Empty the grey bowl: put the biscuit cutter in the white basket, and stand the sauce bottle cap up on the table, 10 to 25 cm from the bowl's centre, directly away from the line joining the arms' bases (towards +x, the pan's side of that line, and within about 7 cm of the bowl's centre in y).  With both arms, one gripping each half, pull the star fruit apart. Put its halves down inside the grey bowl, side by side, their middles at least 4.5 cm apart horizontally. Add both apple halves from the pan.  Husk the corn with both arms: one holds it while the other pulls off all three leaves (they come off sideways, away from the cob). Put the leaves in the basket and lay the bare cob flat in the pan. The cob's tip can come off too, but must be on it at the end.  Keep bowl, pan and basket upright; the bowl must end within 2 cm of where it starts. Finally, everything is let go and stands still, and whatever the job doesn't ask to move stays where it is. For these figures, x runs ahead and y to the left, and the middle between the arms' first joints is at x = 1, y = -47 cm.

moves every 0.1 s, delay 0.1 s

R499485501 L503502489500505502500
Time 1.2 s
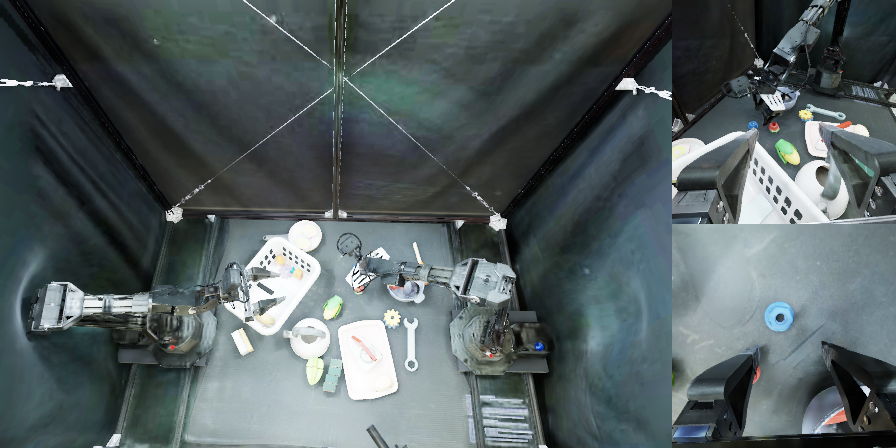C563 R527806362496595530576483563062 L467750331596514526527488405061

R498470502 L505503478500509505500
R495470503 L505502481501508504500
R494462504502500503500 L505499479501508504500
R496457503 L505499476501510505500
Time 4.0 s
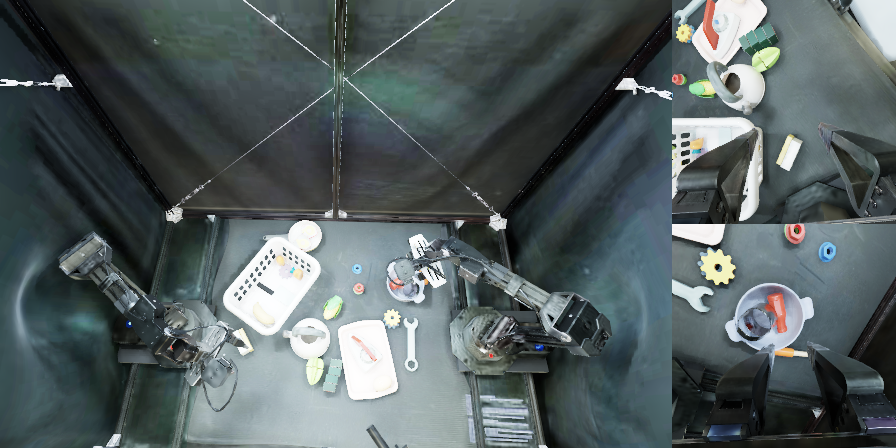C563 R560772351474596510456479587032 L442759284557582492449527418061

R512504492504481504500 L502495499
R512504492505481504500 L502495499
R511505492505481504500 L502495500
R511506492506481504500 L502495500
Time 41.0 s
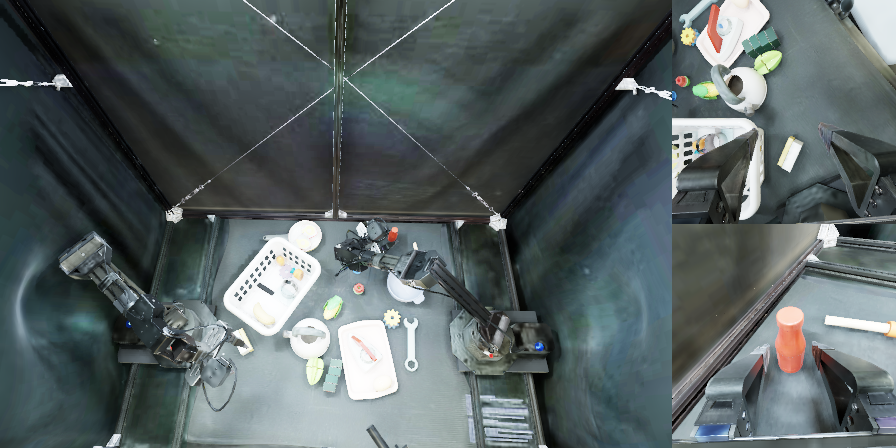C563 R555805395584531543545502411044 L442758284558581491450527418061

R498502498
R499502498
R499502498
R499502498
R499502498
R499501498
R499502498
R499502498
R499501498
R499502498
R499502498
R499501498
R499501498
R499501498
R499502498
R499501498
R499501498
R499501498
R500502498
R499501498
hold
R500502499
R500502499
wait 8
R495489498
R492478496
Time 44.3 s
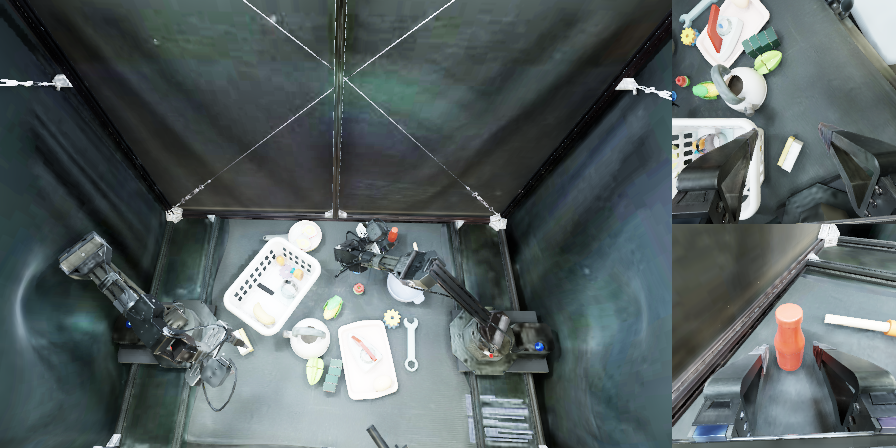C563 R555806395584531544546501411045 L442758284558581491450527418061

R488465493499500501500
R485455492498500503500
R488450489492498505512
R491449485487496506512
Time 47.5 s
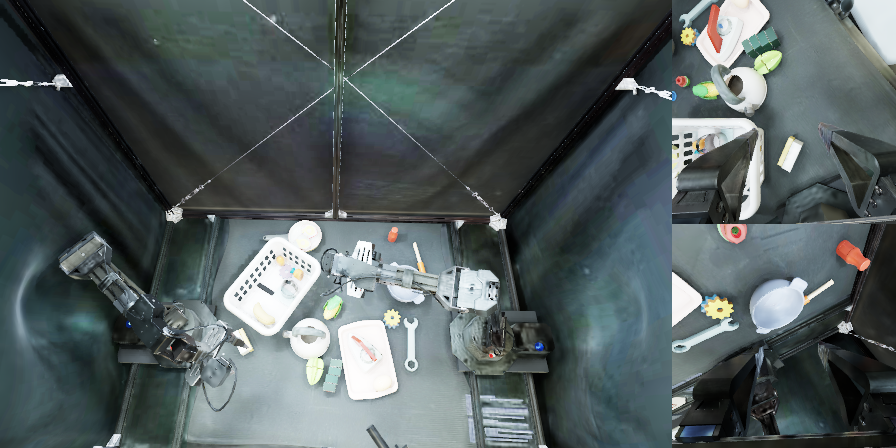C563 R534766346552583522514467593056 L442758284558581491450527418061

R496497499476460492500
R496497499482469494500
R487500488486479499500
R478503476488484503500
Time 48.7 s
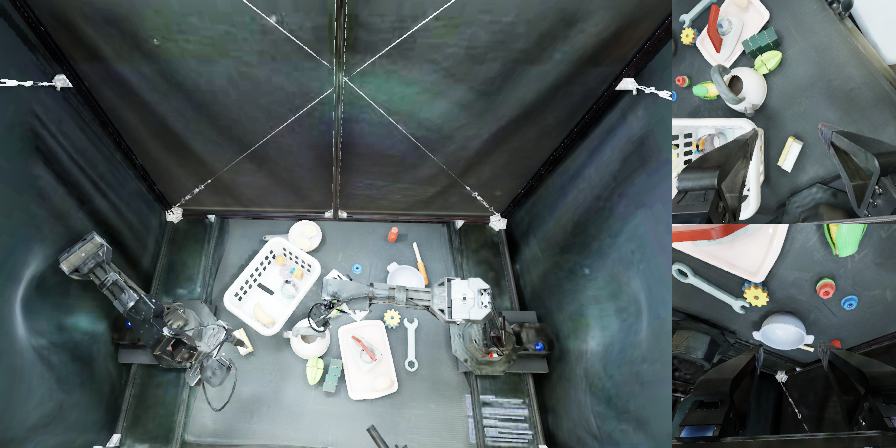C563 R520770327539591515440513579056 L442758284558581491450527418061

R478502464489487506500
R480502466490488505500
R480501464489488505500
R480501462488488505500
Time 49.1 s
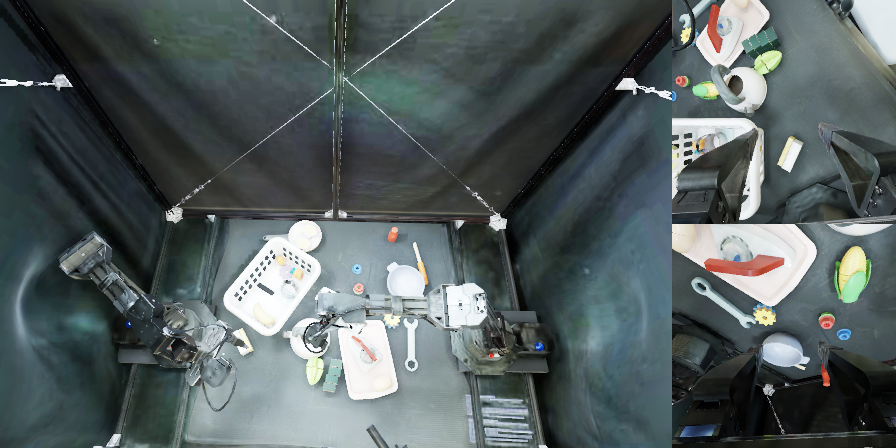C563 R515771316534593511429518568056 L442758284558581491450527418061

R482500464489489505500
R483499462489488506500
R483499459488487506500
R485498463489488505500
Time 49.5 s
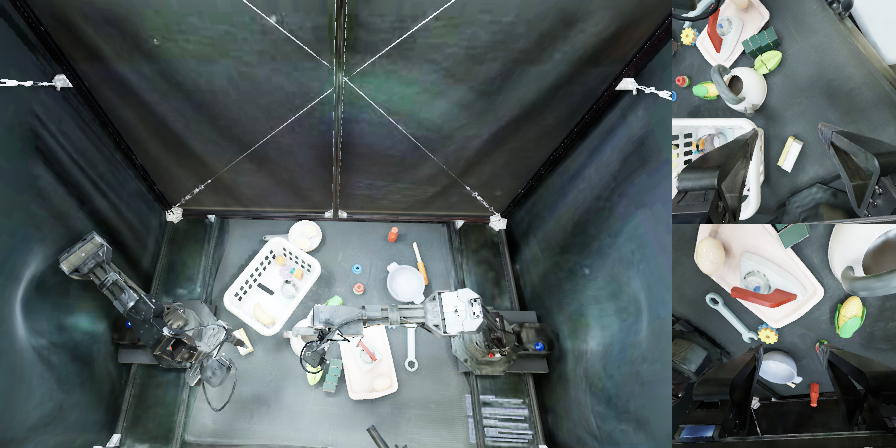C563 R510772304530595504419523555056 L442758284558581491450527418061

R483502463489488505500
R480504461488486506500
R482504468489489505500
R479509472489489505500
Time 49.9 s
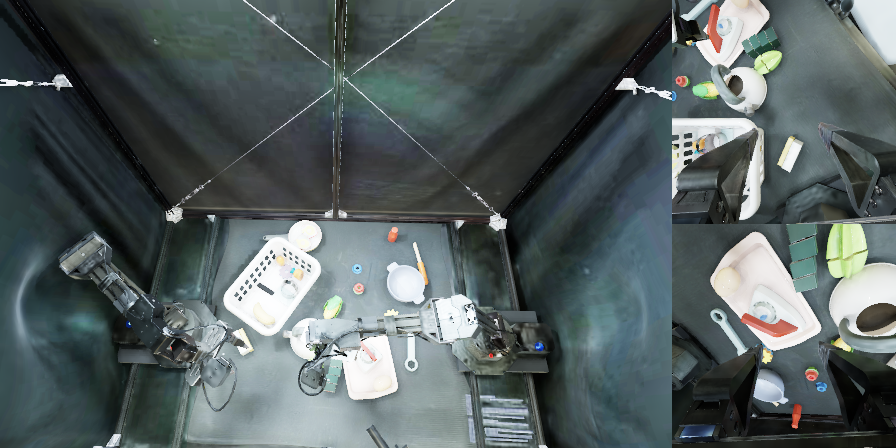C563 R506774292526596498411525539056 L442758284558581491450527418061

R473516477489488506500
R476514483490490505500
R475517489491492505500
R475519493492492505500
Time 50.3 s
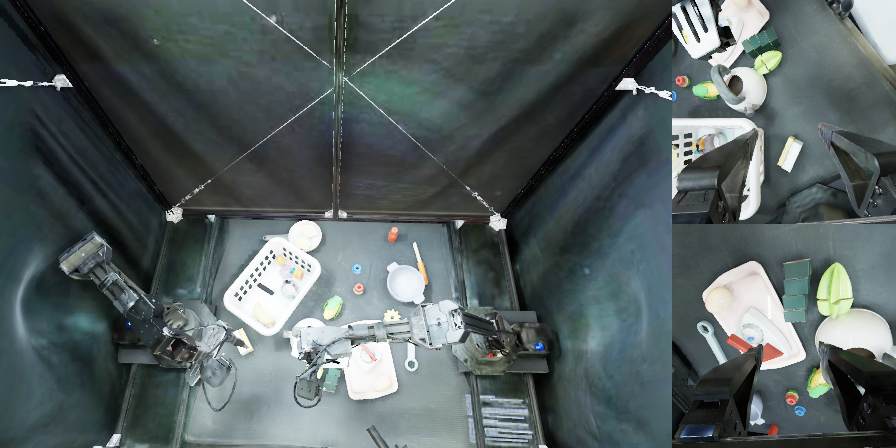C563 R499781286524597491406525525056 L442758284558581491450527418061

R478516497493494505500
R481513499494496504500
R482510502495497504500
R483509503495498504500
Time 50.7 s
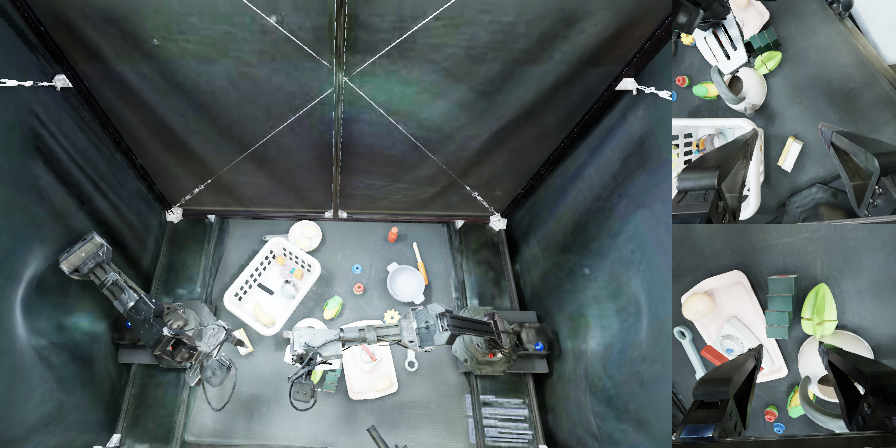C563 R494788285523597488404524515056 L442758284558581491450527418061

R485506502495498504500
R488503501496499504500
R489501501496499504500
R490500501496499504500
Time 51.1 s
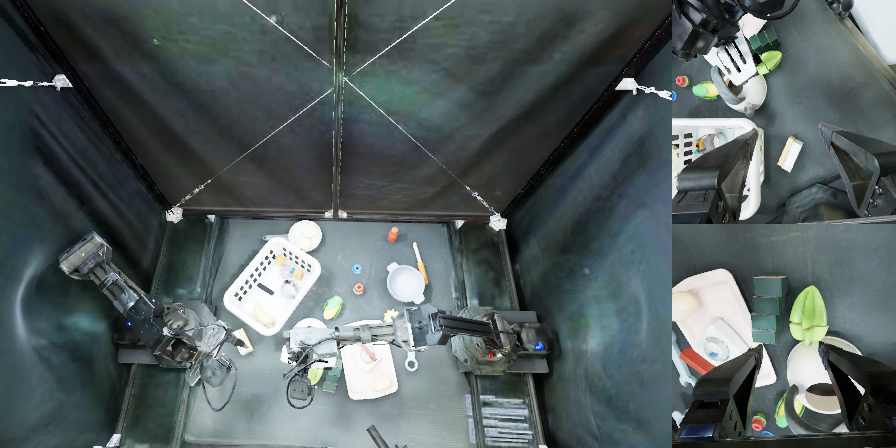C563 R491792285522597486404524512056 L442758284558581491450527418061

R490501502496499503500
R489500502496500503500
R490501502496500503500
R491499501497500503500
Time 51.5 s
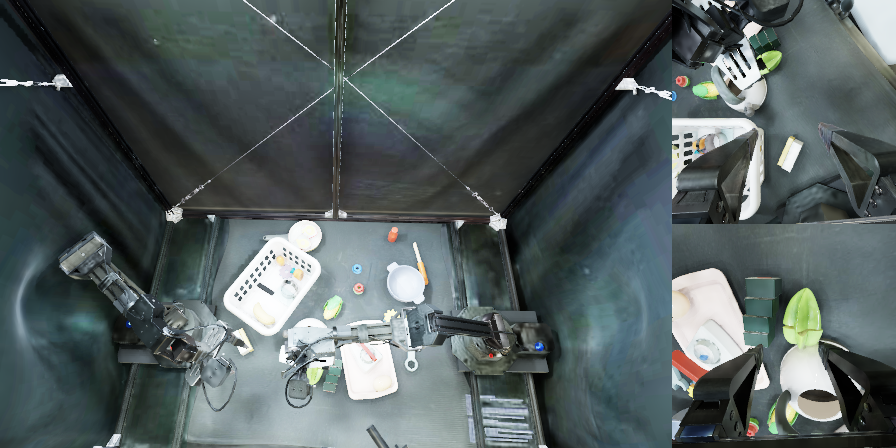C563 R489795285521597485403523510056 L442758284558581491450527418061

R492496501497500503500
R493494501498500503500
R495493500498500503500
R494493501498501503500
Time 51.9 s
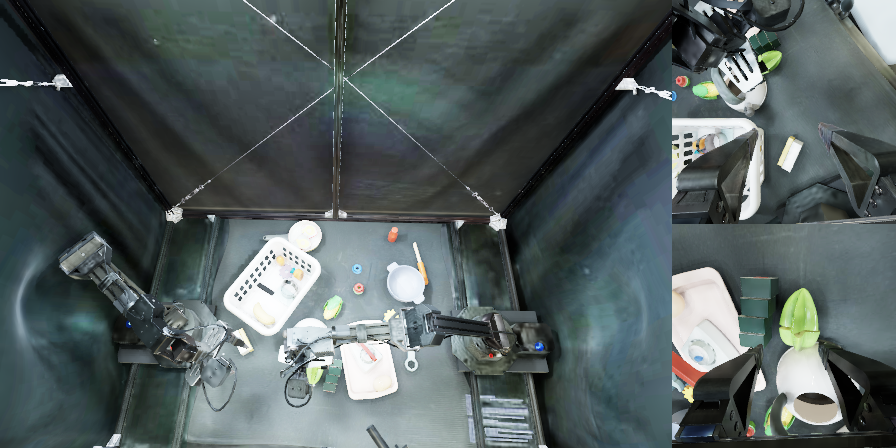C563 R488796286521597484403522509056 L442758284558581491450527418061

R495493501498501503500
R495493501498501503500
R495493501498501503500
R496493501498501502500
R497493501498501502500
R496492501498501502500
R496493501498501502500
R496493501498501502500
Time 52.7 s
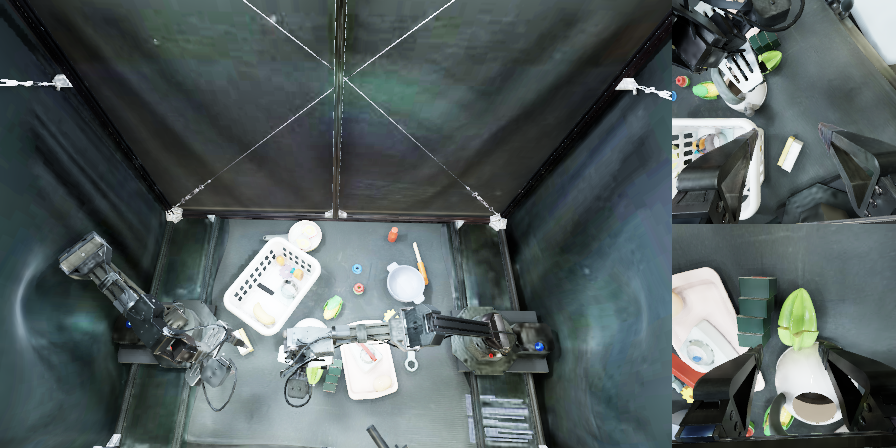C563 R488796286521597485403522509056 L442758284558581491450527418061

R495493501498501503500
R495493501498501503500
R496492500497501502500
R497493501498501502500
R496493501498501502500
R496493501498501502500
R496493501498501502500
R495493501498501503500
R495493501498501503500
R496493501498501502500
R496492501498501502500
R496492501498501502500
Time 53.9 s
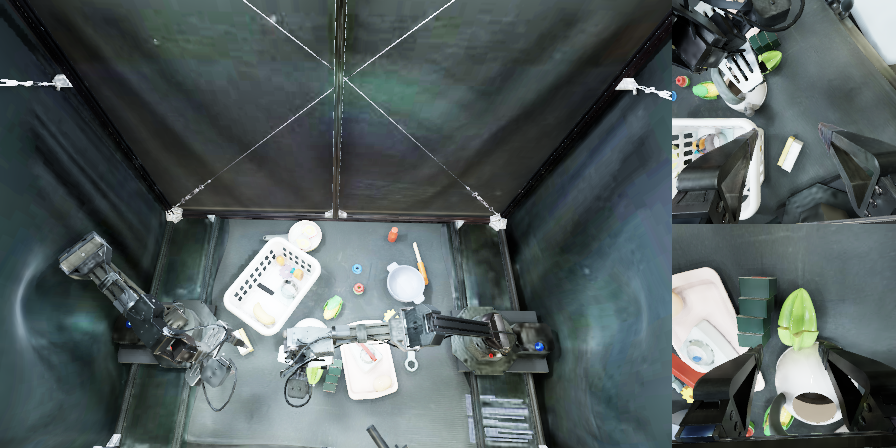C563 R488796286520597485403522509056 L442758284558581491450527418061

R495493501498501503500
R495493501498501503500
R496493501498501502500
R496492501498501502500
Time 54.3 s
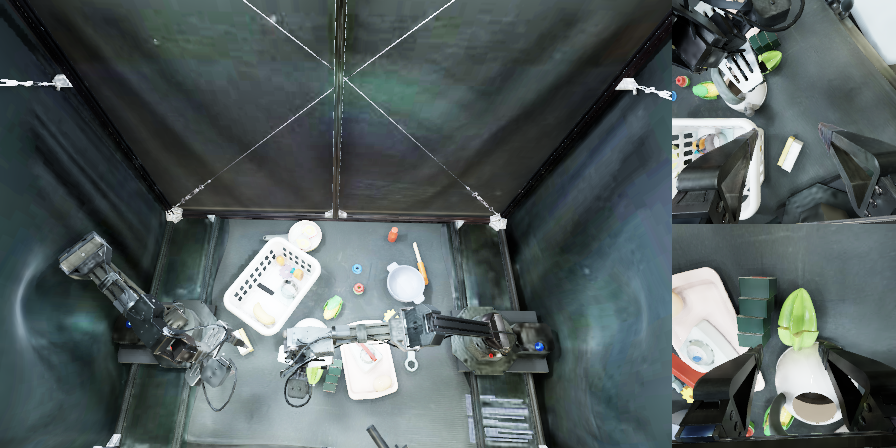C563 R488796286520597485403522509056 L442758284558581491450527418061

R496492501498501502500
R495493501498501503500
R495493501498501503500
R496493501498501502500
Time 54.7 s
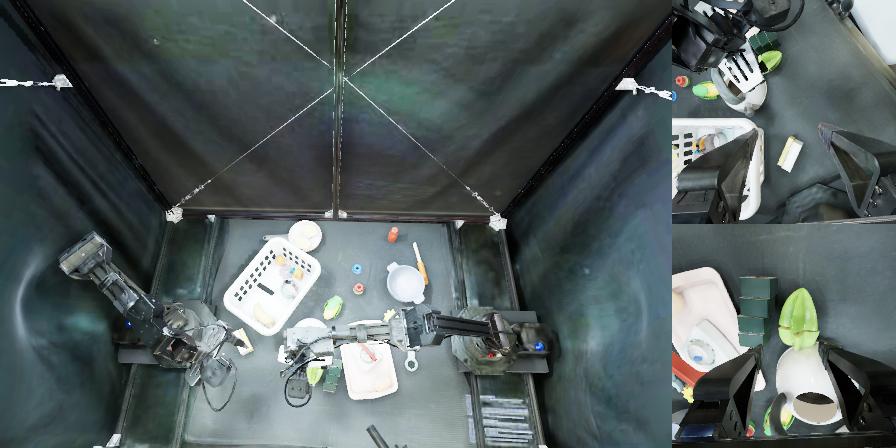C563 R488796286521597485403522509056 L442758284558581491450527418061

R497493501498501502500
R496492500497501502500
R494505501496502506500
R493514502495502509500
R493509503496502509500
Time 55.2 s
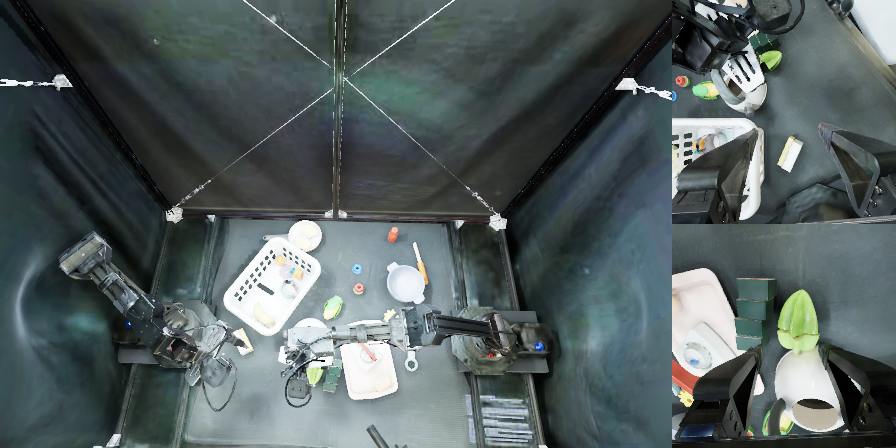C563 R488800286520597484403521509056 L442758284558581491450527418061

R493503503496503509500
R493501502496502508500
R493501501496502508500
R493499501497502506500
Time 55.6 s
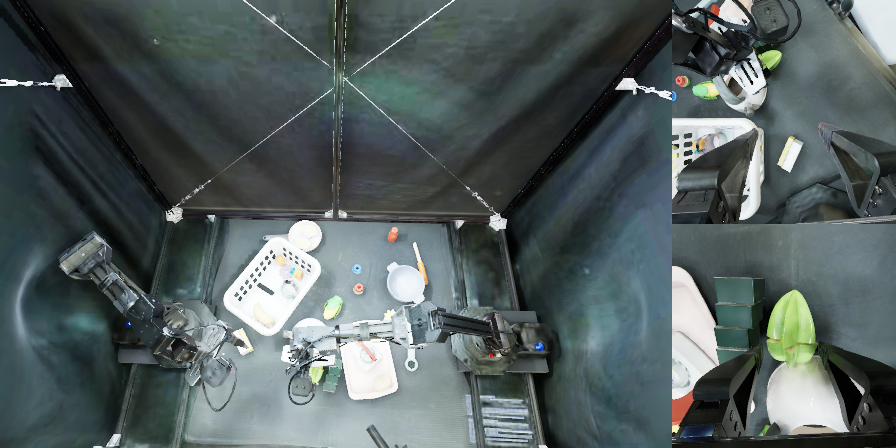C563 R488807286513597481402515510056 L442758284558581491450527418061

R494496500497502505500
R494495500497502505500
R494493500497502504500
R494492500498501504500
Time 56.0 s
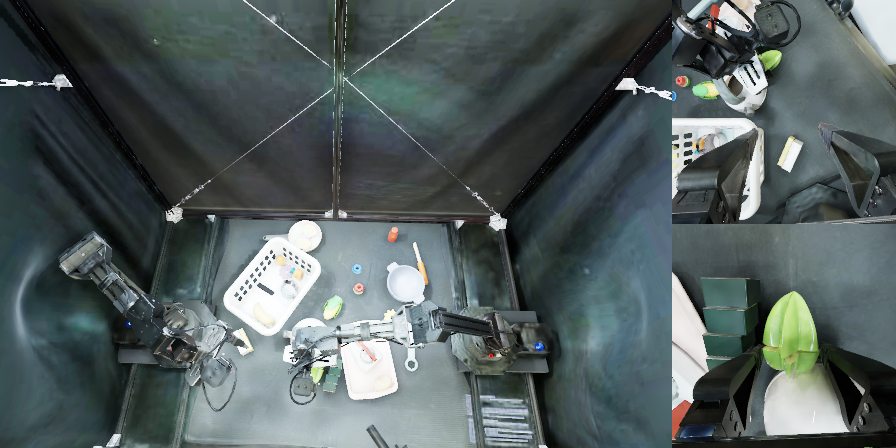C563 R488810286511597481401513510056 L442758284558581491450527418061

R495495500498501503500
R495497500498501503500
R496496500498501503500
R497496500498501502500
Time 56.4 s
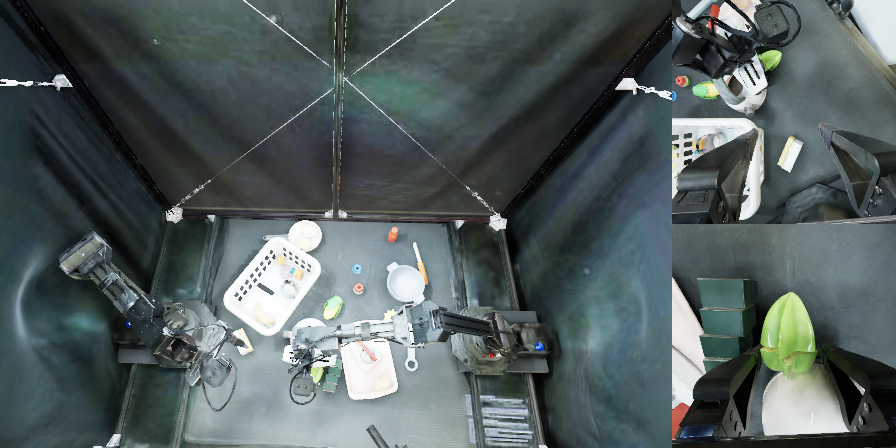C563 R487810286510598480401512510056 L442758284558581491450527418061

R497496500498501502500
R497496500
R497496500498502502472
R497495500498502501472
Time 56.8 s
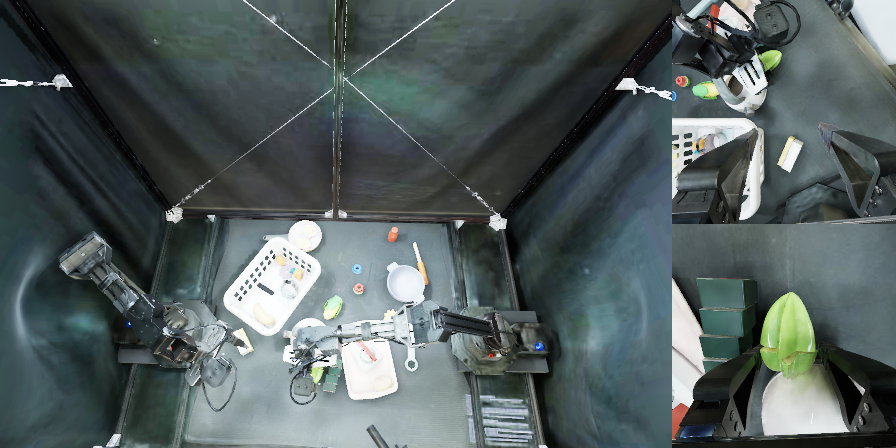C563 R487810286509598480401511510051 L442758284558581491450527418061

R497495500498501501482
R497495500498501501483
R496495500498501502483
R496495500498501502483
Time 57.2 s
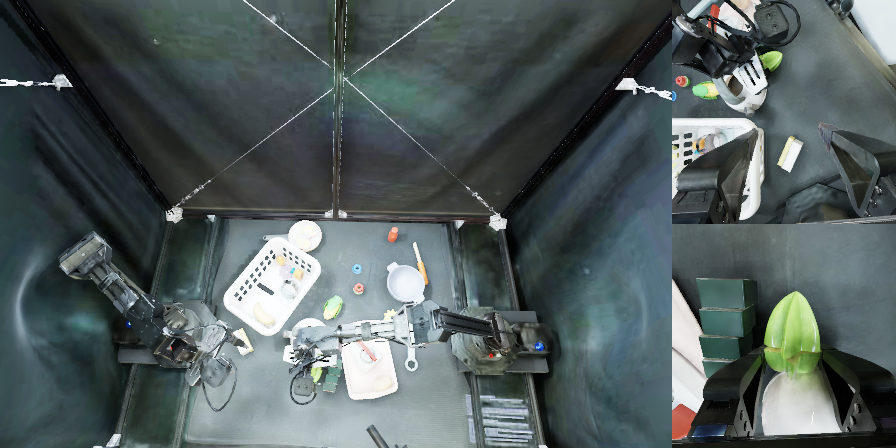C563 R487811286509598480401511510045 L442758284558581491450527418061

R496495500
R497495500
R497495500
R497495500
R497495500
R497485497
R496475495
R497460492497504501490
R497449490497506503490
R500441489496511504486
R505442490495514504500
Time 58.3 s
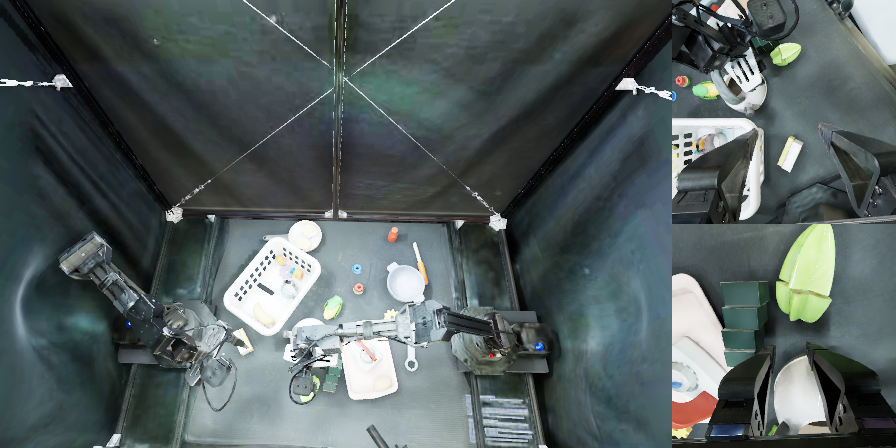C563 R489803285512597479402515515029 L442758284558581491450527418061

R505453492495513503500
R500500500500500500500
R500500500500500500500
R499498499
